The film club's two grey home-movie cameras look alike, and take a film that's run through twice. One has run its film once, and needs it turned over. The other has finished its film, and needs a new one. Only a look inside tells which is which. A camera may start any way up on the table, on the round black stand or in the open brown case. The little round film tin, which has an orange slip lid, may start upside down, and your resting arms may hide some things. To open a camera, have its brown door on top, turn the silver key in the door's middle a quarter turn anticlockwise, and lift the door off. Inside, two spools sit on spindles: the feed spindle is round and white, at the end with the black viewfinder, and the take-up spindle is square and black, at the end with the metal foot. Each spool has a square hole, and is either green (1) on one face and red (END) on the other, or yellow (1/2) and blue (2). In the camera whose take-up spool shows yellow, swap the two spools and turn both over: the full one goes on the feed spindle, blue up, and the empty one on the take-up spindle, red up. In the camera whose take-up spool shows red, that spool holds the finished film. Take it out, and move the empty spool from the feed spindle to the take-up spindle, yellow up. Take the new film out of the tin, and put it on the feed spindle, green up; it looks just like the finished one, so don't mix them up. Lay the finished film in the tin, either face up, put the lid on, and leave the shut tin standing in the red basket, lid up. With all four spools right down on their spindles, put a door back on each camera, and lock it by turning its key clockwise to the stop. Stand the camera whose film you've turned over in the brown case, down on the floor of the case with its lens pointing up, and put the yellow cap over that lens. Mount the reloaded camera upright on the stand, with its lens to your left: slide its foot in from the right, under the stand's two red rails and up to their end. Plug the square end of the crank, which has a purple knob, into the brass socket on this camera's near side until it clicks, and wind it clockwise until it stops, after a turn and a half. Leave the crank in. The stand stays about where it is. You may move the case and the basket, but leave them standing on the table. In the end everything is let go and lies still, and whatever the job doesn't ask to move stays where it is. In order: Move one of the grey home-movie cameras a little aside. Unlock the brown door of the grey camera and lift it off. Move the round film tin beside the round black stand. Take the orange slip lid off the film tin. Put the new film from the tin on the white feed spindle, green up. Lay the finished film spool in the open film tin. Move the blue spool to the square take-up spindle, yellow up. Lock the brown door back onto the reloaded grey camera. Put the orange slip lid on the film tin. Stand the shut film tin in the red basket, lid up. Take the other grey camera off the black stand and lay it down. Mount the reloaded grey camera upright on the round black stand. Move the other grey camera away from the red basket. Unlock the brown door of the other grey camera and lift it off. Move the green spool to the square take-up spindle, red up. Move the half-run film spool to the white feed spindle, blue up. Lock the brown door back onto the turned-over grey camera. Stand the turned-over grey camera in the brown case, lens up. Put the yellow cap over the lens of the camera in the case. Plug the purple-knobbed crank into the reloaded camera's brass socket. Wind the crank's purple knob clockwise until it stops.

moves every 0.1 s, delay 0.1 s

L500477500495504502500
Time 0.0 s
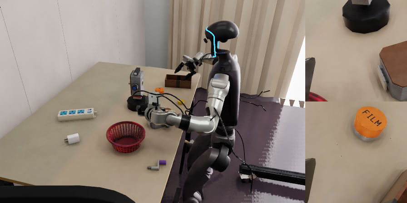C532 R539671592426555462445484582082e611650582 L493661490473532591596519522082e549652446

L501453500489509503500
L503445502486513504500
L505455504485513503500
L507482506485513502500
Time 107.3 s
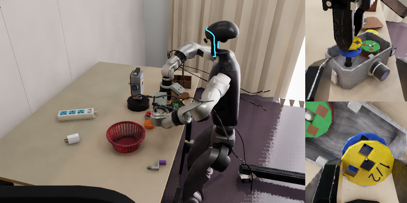C532 R518678528501600500447501415039e548617559 L515662501523515596597495478053e542634444

hold
R499503500
R499506500
R498506500499500501490
R498505500
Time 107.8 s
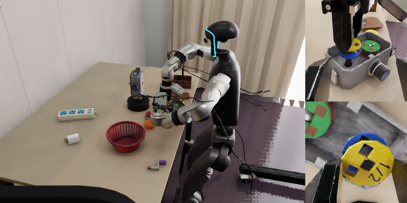C532 R517679528500600500446500416039e548618559 L515662501523515596597495478053e542634444

R499505500
R500506501
R500506500
R500506500
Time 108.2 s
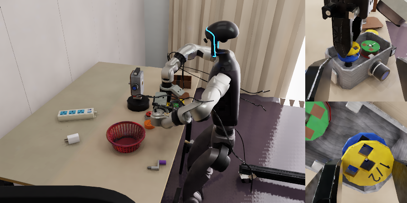C532 R517681528500600500446500416039e548619559 L515662501523515596597495478053e542634444

R500506499
R500507500
R499507500
R500507500
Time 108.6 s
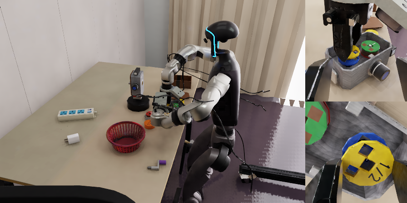C532 R517684528500600500446500416039e547620559 L515662501523515596597495478053e542634444

R499507500
R500507499
R500507499
R500504500
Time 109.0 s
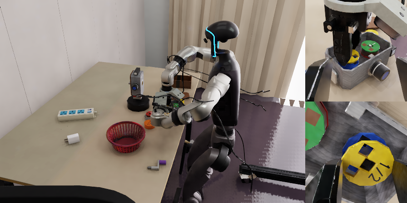C532 R517686528500600500446500416039e547622558 L515662501523515596597495478053e542634444

hold
hold
hold
R500500499500500500514
R500500499500500500507
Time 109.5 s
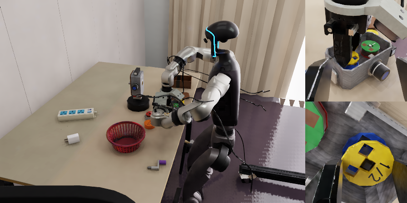C532 R517687528500600500446500416039e547622558 L515662501523515596597495478053e542634444

R500500499500500500506
hold
hold
hold
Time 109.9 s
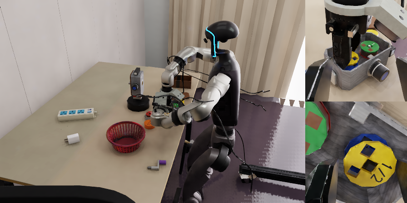C532 R517687528500600500447500416046e547621559 L515662501523515596597495478053e542634444

R499496500
R500492500
R497479504500498501500
R495468509500496503500
R494469521500490505500
R495476529500484506500
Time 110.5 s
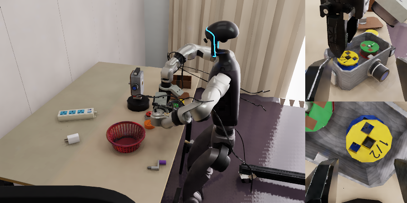C532 R515679531496600499449497414046e549618561 L515662501523515596597495478053e542634444

R497485527500485505500
R502490529501484504500
R507493533501483503500
R509494536502483503500
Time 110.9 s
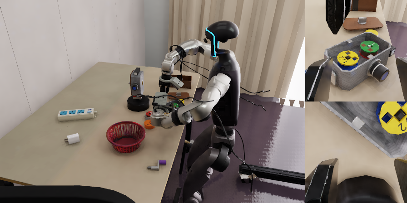C532 R515674542490599498465494406046e553615568 L515662501523515596597495478053e542634444

R516499535503484500500
R520502536503485498500
R523504538503486497500e518506522
R517503526502489497500e513507516
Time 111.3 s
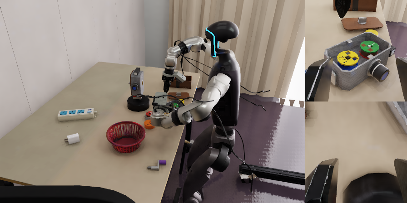C532 R520675555491600498481497402046e559614575 L515662501523515596597495478053e542634444

R518502523502490498500
R520503525502491497500
R525506532502491496500
R519505523501492497500
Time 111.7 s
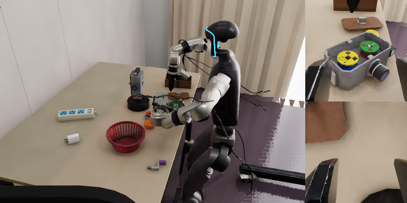C532 R527676564495600498491498400046e564616581 L515662501523515596597495478053e542634444

R517504519501494497500
R516505516501495498500
R516505516502496497500
R513504513502497498500
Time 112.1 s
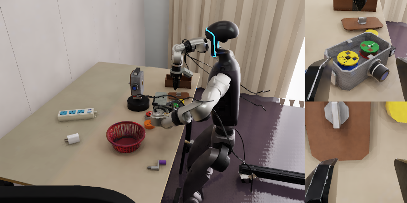C532 R533678570498600499497499400046e567617584 L515662501523515596597495478053e542634444

R511503510501497498500
R510503508
R508502507
R507502507501498499500
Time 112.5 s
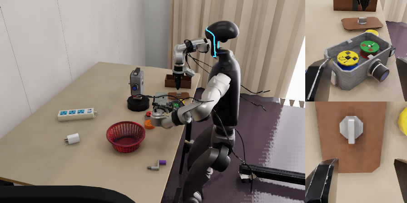C532 R536679572499600499499499400046e570618585 L515662501523515596597495478053e542634444

R507502507
R508502507
R506501506500499499500
R504501503
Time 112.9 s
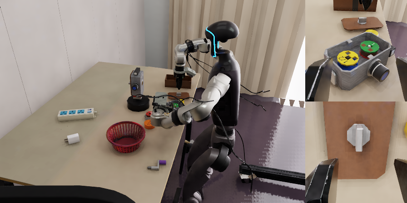C532 R538680574500600500501500400046e571619586 L515662501523515596597495478053e542634444

R502501502
hold
hold
hold
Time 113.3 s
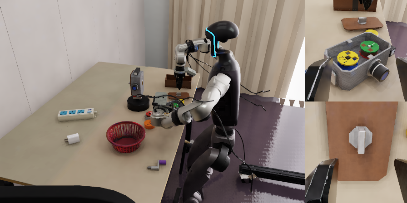C532 R538680575500600499501499400046e571619586 L515662501523515596597495478053e542634444

R501509500500500500484
R500516500500500500484
R498519499500500501490
R496513499
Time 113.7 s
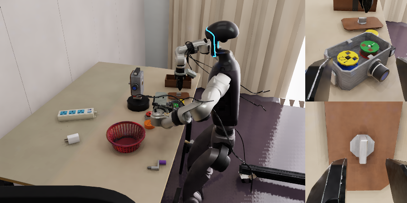C532 R539684575502600499501499400031e571621586 L515662501523515596597495478053e542634444

R497510500
R499509500
R500509500
R499509500
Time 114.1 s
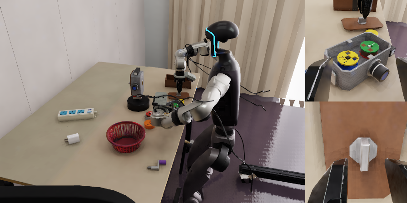C532 R538688575501600499500499400030e571623586 L515662501523515596597495478053e542634444

R499508500
R499508501
R499506501
R499504500
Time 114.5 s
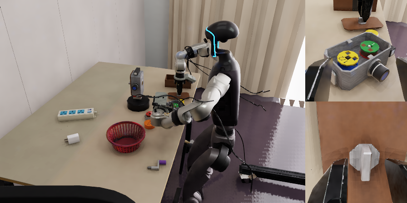C532 R538691575501600499501499400030e571625586 L515662501523515596597495478053e542634444

hold
hold
hold
hold
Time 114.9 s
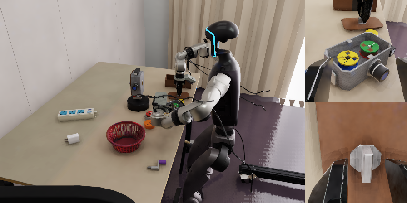C532 R538691575500600499501499400030e571625586 L515662501523515596597495478053e542634444

R500500500500500500470
R500500500500500500470
R500500500500500500483
R500500500500500500494
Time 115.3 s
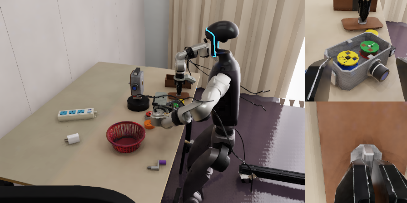C532 R538691575500600499501499400007e571625586 L515662501523515596597495478053e542634444

R500500500500500500494
R500500500500500500494
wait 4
R500491500
R500481499
R490472487499497501494
R482470474497494501494
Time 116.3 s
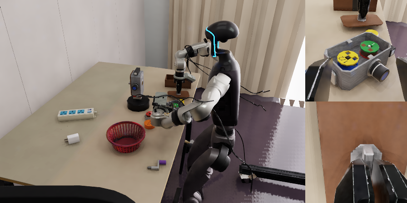C532 R537687575499600500501500400007e570624586 L515662501523515596597495478053e542634444

R479475466497492501494
R481480466497493501494
R483483466497493501494
R488487477498495501494
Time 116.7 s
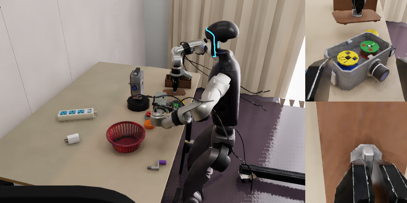C532 R530679563497600497512498401007e564619581 L515662501523515596597495478053e542634444

R490488475498494501494
R491488471499493501494
R489485462498491501494
R492489474499494501494
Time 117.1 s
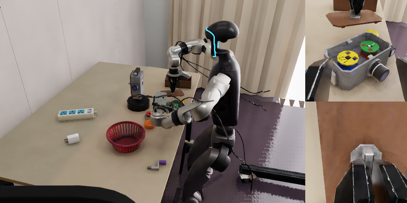C532 R526675551497600495524496403007e558617575 L515662501523515596597495478053e542634444

R496491472499494500494
R499493468500492500494
R501492460501489500494
R501494472501493500494
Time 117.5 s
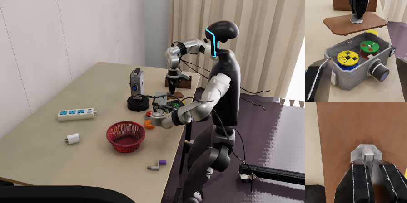C532 R525673540497600495534497406007e553615569 L515662501523515596597495478053e542634444

R507498477501494500494
R510501481502495500494
R513501479502494500494
R511501483502495500494
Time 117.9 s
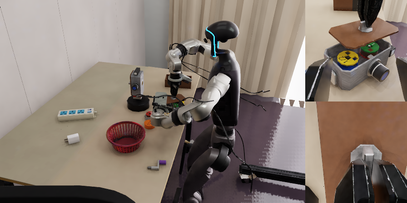C532 R528673533498600498542499409007e551613565 L515662501523515596597495478053e542634444

R509500487501497499494
R507500489501497499494
R505499491
R504499493501498500494
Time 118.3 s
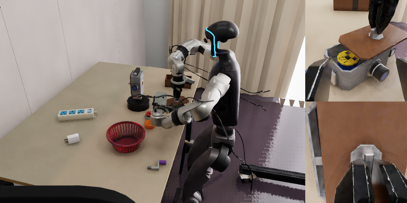C532 R531674529499600499546500411007e550613562 L515662501523515596597495478053e542634444

R502502496
R501504498
R499506499
R499506500
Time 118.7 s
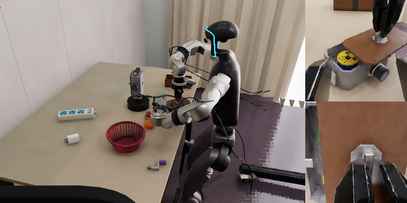C532 R532675527499600499547500412007e550613562 L515662501523515596597495478053e542634444

R499503500
hold
hold
hold
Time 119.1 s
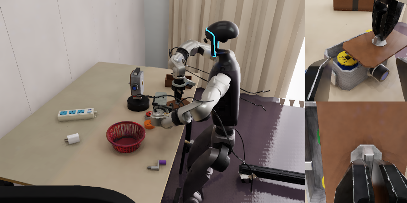C532 R532676527499600499547500412007e549614561 L515662501523515596597495478053e542634444

R496500501
R493499502
R492499502
R492500503
R492501502
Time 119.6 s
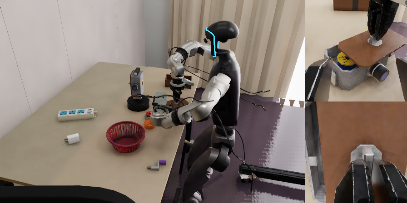C532 R529676528499600500546501411007e549615561 L515662501523515596597495478053e542634444

R493500502
R493500502501500501494
R493500503
R494500502
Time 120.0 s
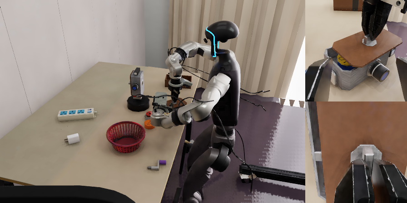C532 R527677529498600501546502411007e548616560 L515662501523515596597495478053e542634444

R493500503
R492500502
R493500502
R494500502
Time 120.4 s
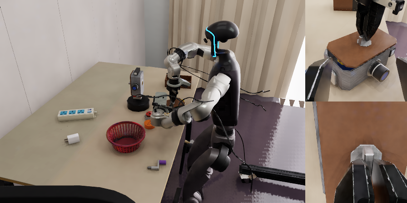C532 R524677530498600501546502411007e548617559 L515662501523515596597495478053e542634444

R494501502
R495502501
R497502501
R499502500
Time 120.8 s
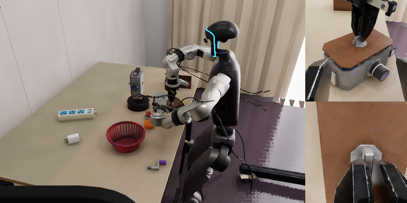C532 R523678530498600501546502411007e547618558 L515662501523515596597495478053e542634444

R499503500
R499503499
R499503499
R500504500
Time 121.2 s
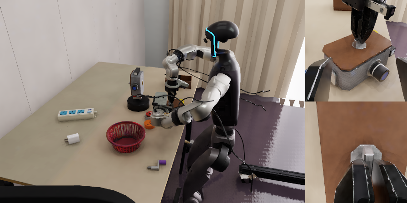C532 R523679530498600501547502412007e547619558 L515662501523515596597495478053e542634444

R500506501
R500506501
R500500500
hold
